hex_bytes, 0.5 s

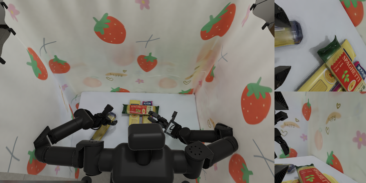R 77 1154 443, -84 1 55, 1 100 0, 108. L -187 1248 441, 34 86 38, 74 0 -67, 84. Camera 1333, 1 88 48, 100 -1 0

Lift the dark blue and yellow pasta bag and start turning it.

6828089DC8027FB80600D5C370778E8B97F96D03B8
